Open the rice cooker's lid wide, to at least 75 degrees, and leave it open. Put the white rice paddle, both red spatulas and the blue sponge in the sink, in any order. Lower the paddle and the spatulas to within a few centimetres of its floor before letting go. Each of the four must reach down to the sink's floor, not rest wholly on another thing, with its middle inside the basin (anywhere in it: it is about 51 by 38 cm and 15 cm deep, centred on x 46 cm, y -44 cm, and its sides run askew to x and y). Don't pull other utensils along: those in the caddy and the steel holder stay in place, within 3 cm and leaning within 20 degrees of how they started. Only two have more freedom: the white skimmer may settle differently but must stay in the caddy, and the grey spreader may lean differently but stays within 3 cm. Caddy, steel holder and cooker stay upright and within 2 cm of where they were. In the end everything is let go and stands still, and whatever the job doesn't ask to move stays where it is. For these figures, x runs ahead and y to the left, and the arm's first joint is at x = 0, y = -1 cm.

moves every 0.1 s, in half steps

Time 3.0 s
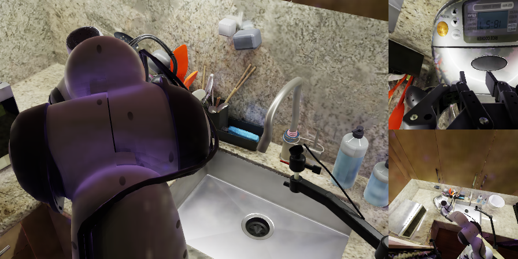C539 R448658473501585552400505494035e479572332

R499488515506502500500
R498490513
R498492513
R498492513
R498492513
R498492513
R498492513
R500494511
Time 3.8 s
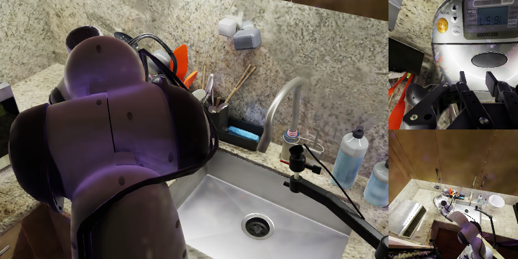C539 R448657474502585553400505495035e479572332

R499496509
R499498504
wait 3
R499506503
R499512503
R499512503
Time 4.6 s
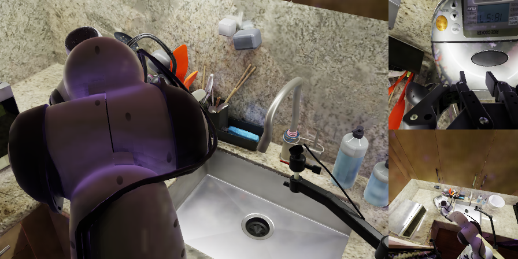C539 R447658475502584554400505495035e478572333

R499514503
R499516503
R499512503
R499512503
R499514503
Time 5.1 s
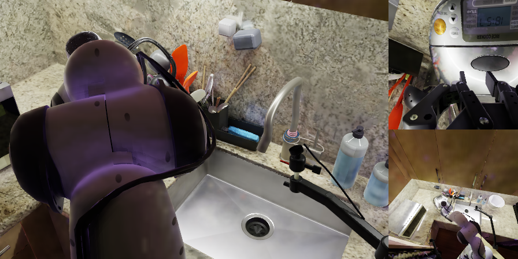C539 R447660475502584554400505495035e478573334

R499510503
R498514501
R500514500
R500516500
R500520500
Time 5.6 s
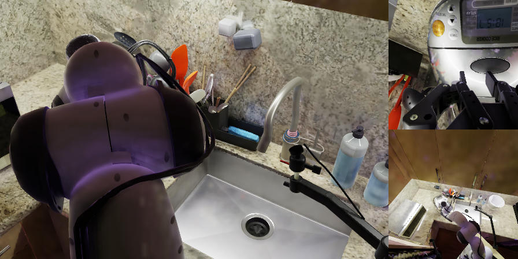C539 R447662475502584555400506495035e478574334

R502526499
R502530499
R501536497
R500500500
R500500500500500500500
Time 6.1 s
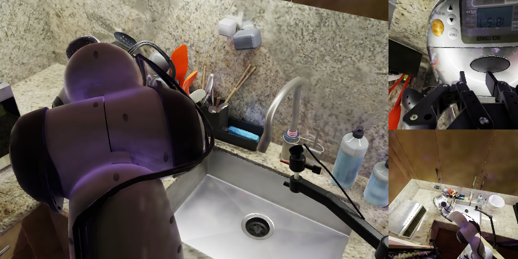C539 R447662476502583556400505495035e477574334

hold
R501506496
R502512493
R504514492
R505496483
R506476475
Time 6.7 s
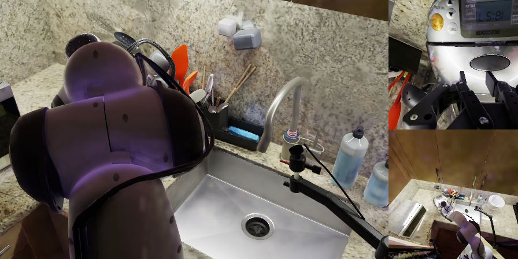C539 R446660477502582557400505495035e478573334

R519452453501504504500
R534430428505510509500
R570426418516522520500
R604430412525532529500
R633450440532540537500
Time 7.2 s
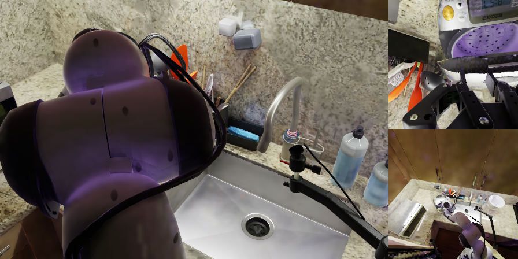C539 R455648473501575566400495506035e480566327

R645470467537546544500
R640480493538546548500
R629482511540546547500
R611488526537542544500
R598494542536540540500
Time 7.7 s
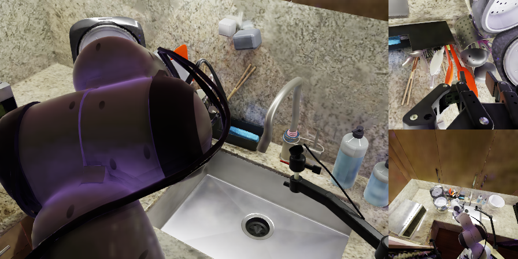C539 R482642474504556583411464529035e478566325

R578510557531532533500
R567522568527528527500
R553526570522522520500
R545524571518518515500
R539518561515514512500
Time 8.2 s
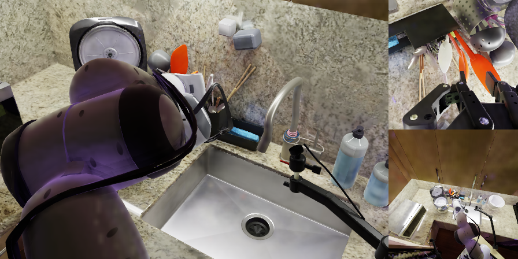C539 R491646482509546588422448535035e472575333

R535512549512510509500
R529504534508508506500
R523500524506506504500
R520496514504504505500
R519496510504504505500
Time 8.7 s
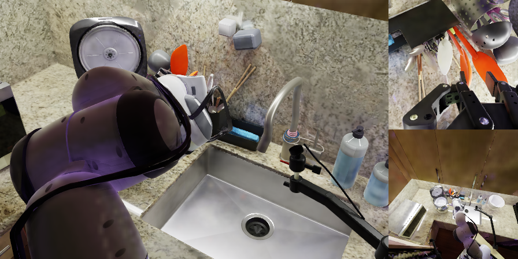C539 R493647488510543590424445535035e471580338

R520496508502504506500
R519498506501504504500
R519500506
R517500505
R517500505
R521508522501504504500
R524514538502504506500
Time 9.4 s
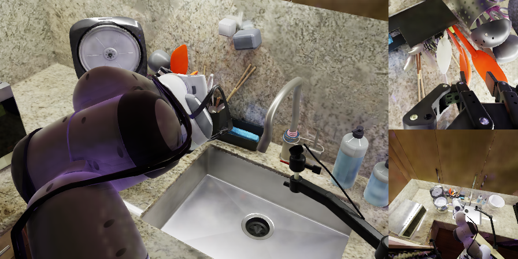C539 R493647489510542590424445534035e472581338

R528522554502504506500
R531528563501504504500
R531530568
R529528568
R523522560499506503500
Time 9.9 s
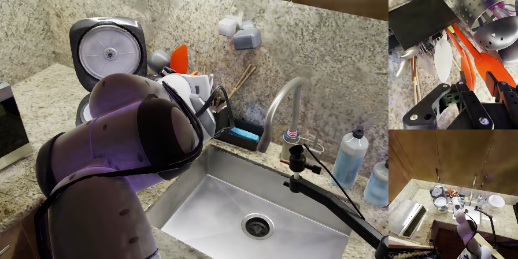C539 R495651497510541591424444534035e475588344

R522516550499506503500
R520510533
R521506522
R522504513497504503465
R523502511497506503465
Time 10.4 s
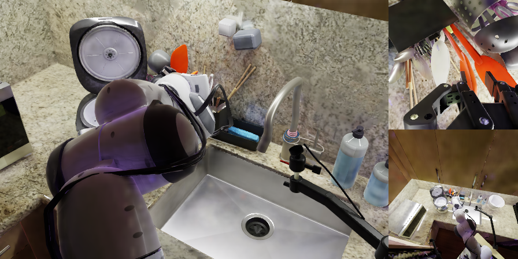C539 R494653501510540591424444533028e477592347

R522502509497506503467
R522502507497504503477
R522502507497504503487
R521502505497504503490
R519502506497504503490
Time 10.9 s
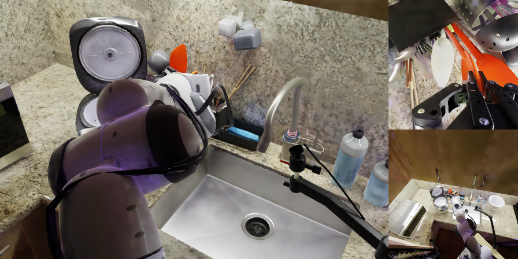C539 R495653502510540591425443533010e477592347

R517502505497504503490
R517502505
R517502505
R517502505
R517502505
R517502505
R511502502
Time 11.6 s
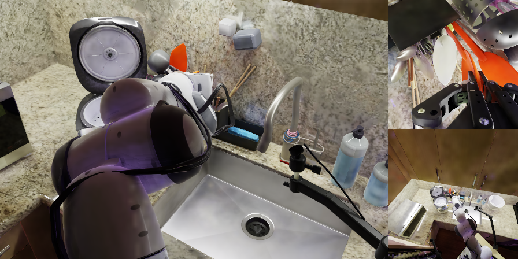C539 R496653502510541591426442534010e478592348

R508502499
R506502498
R505504496
R505502496
R505502496
R505502496
R506488494
R505472490
R505454485
R506436481
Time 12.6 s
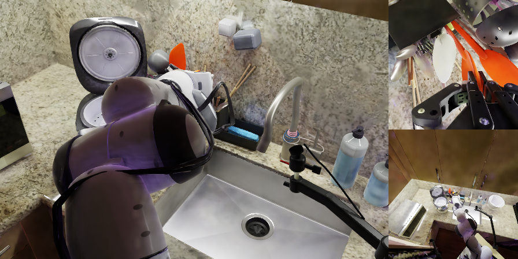C539 R497652503511541590427442535010e479592347

R506408475
R503388467
R502372457
R501370451
R497376439494498496491
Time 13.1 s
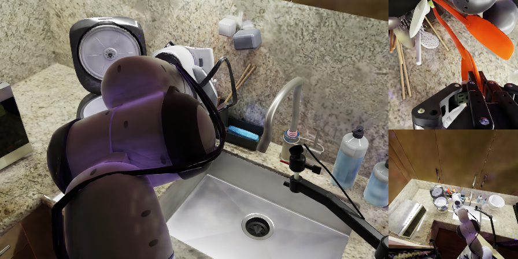C539 R497634502511540591427441535010e481583342

R494384430492498494491
R482386409487496492491
R471386389481496490491
R457380367479496488491
R451376350476496487491
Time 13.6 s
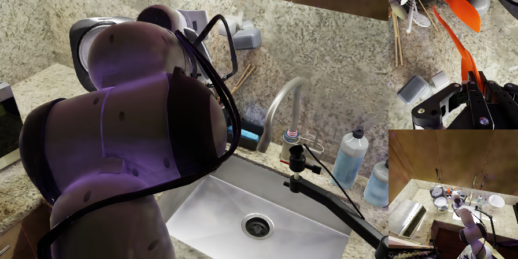C539 R494606491513543589423448536010e483566326

R448382338473494484491
R448394330469494484491
R436468338455494476491
R423538349444492469491
R414612378436490463491
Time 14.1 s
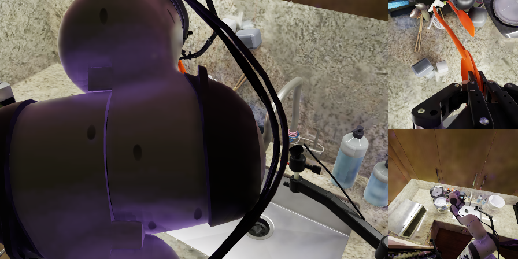C539 R482591466521559578416470545010e487553303

R411658405435488460491
R421682428435488455491
R434688445436488453491
R469690460441488453491
R497690473441488455491
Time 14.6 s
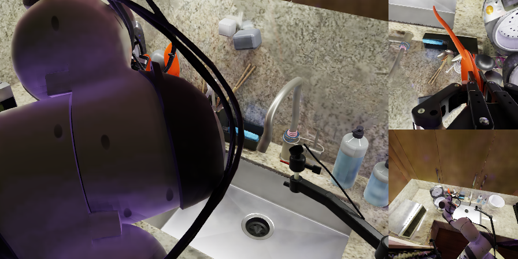C539 R469623452537577552411513544010e480555306

R545676488449490463491
R581662501454490467491
R612646511463490473491
R632634512467490478491
R635628515470490481491
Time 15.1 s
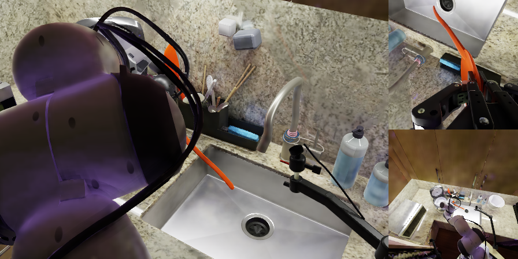C539 R484649451551579534415540534010e472562317

R631628517471488485491
R628630518471488485491
R626632519474486486491
R624632521474486486491
R626634525473488484491
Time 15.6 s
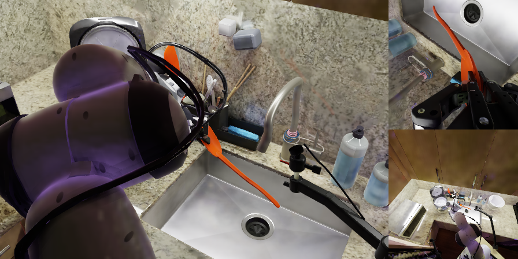C539 R513674451560577520420557521010e473573331

R628632526475488483491
R627632529475488483491
R630632530475486483491
R630632532475486483491
R621636531475486483491
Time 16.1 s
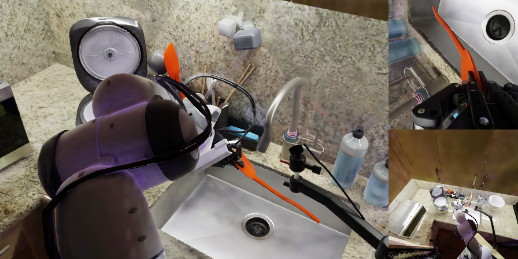C539 R538698452568573510427568507010e477590345

R613642532477486483491
R578646527482486485491
R545650524485488486491
R512638521490488491491
R490622520493490492491
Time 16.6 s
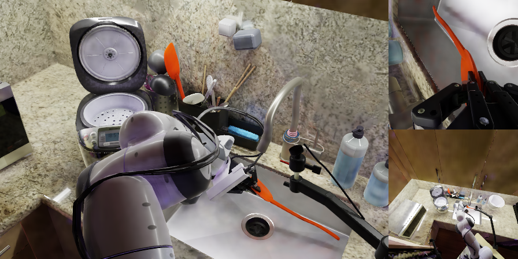C539 R551725452573568504432573496009e481611355

R483596519495492493491
R485576516499494496491
R492552513
R495538510
R498526507504502499534
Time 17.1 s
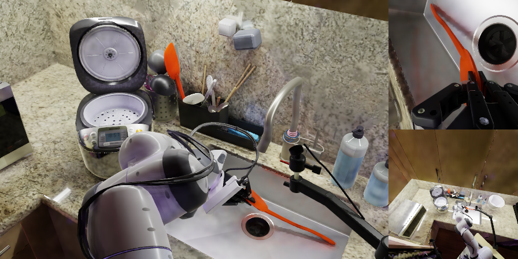C539 R548737453575566505434575491010e481622357

R498520507504502501534
R499516504504502501534
R501510504503502501524
R501506504503502501515
R499504504503502501506
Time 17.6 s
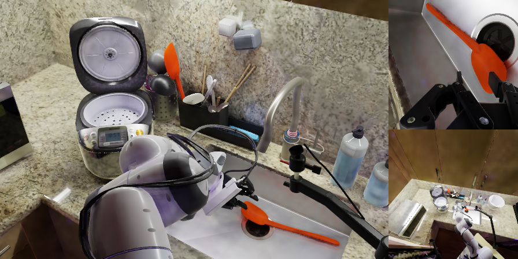C539 R548738453575566505434575491044e481624357

R499504503
R499504503
R498506501
R500506500
R500506500
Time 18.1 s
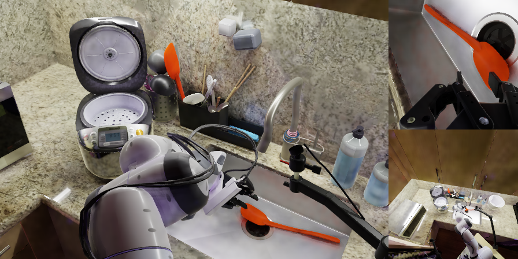C539 R548738453575566505434575492044e481624357

R500506500
R500504500
R498504501
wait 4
R496482501503502501500
R490462501505502502500
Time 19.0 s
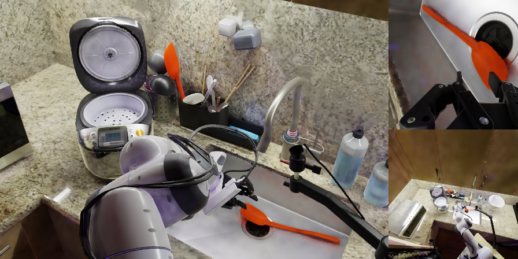C539 R548739454574567505434575493044e481624357

R480424503508504506500
R468392501511506507500
R449356495520510514491
R434334483527516522491
R416332468537522533493
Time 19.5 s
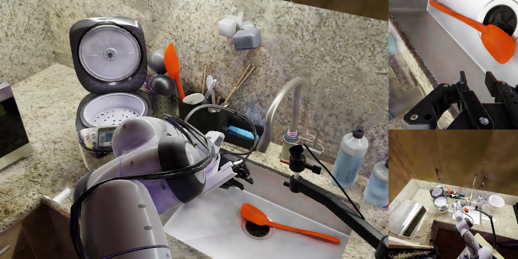C539 R543720459571569509430571506034e479611354

R404338458547528543500
R399352449555530546500
R398364441558532549500
R397372439559532551500
R397376437559532551500
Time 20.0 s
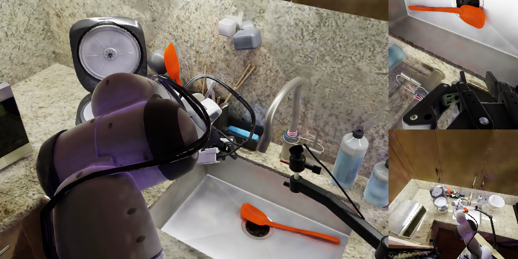C539 R529695460557579523421546539035e476587344

R397376439559532551500
R396376442559532553500
R400380451559532553500
R404382462559532553500
R411388483559530553500
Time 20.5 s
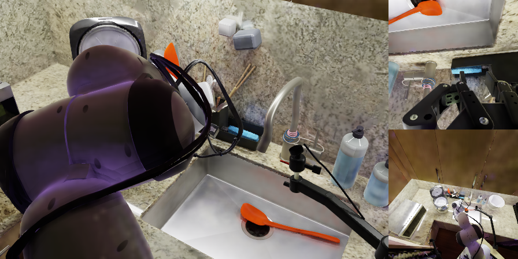C539 R511668459541578548427497568035e474568327

R418392504559530551500
R428402526558530549500
R435410544557530547500
R446448568552526543500
R455480588547522536500
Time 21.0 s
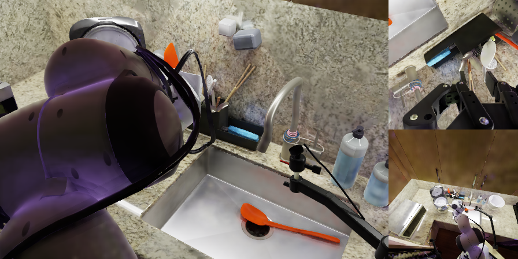C539 R499649468530567567448452571035e471566322

R471520597537518525500
R483546600527514516500
R490554591520508510500
R494550583517504507500
R496534565515502505500
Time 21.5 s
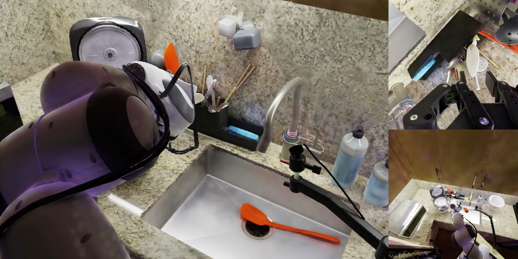C539 R496656482530561573460438568035e465577332

R497522550512500504500
R494508532510500503500
R494500519507498502500
R493496511505498502500
R496496506
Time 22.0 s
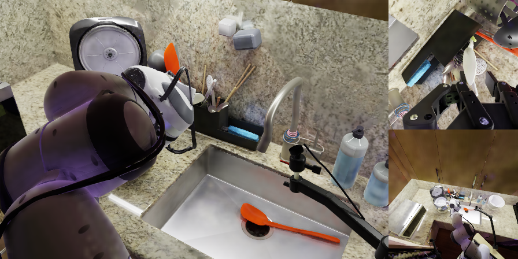C539 R496658487531559575461436566035e464583337

R497496503
hold
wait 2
R504512516504500505500
R506524530505504507500
R511534543505504507500
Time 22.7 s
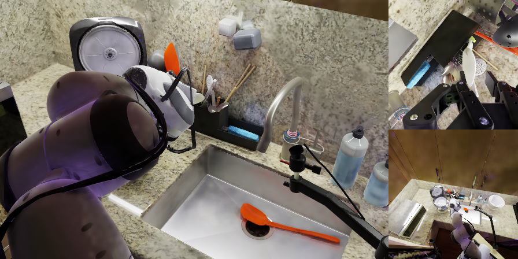C539 R496659488530559575464434566035e465584338

R514540552504504505500
R516540556
R516538556
R513528548
R510522539
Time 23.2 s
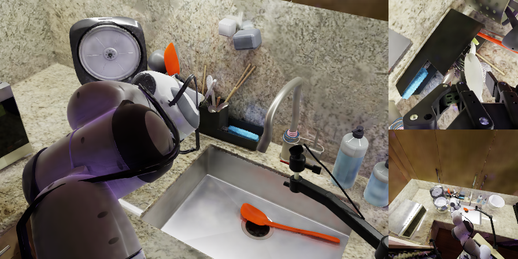C539 R499666496530558576466432565035e469592345

R503512527
R499504515
R496500508497502499465
R497498503497502499465
R498500501497502499467
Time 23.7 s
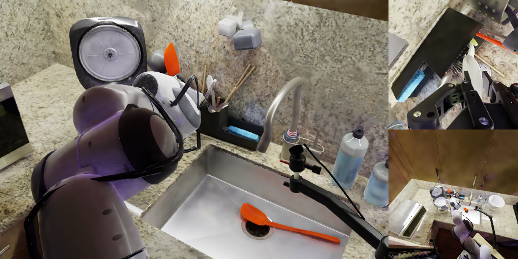C539 R500667499529557577466431564018e470595347

R499502498497502499477
R499502498497502499487
R499502498497502499494
R499502498497502499494
R499502498497502499494
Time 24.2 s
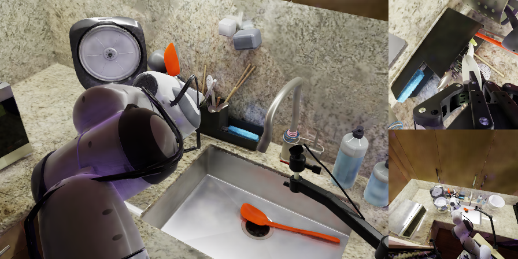C539 R500667499529557577466431564006e470595347

hold
hold
hold
R501504497
R501504496
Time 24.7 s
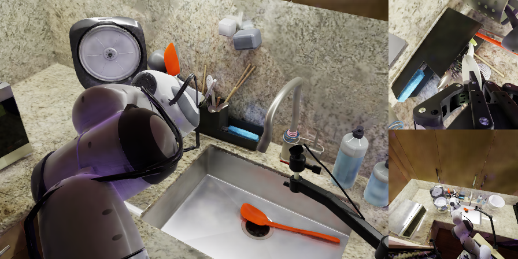C539 R499667499530558576466432565006e470595347

R501504496
R501504496
R501504496
R501504496
R501504496
R501504496
R501504497
R501504497
R501504497
R501504497
R502488493
R501472491
R500456487
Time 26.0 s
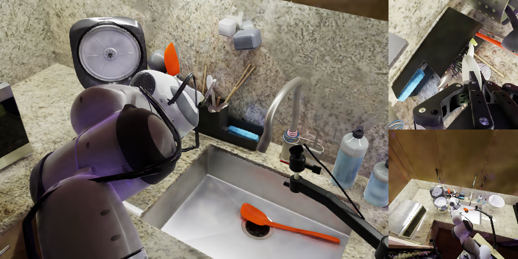C539 R499666499531558576466432565006e469595346

R499440485
R499412479
R499388473
R497370467
R497362461
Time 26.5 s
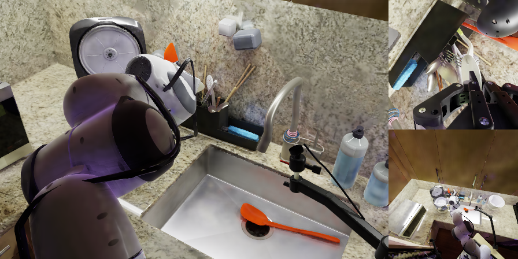C539 R499655499532557576467432565006e469590344

R496362453
R498366446496496501494
R505364430499496503494
R512358419501496504494
R520350402503498503494
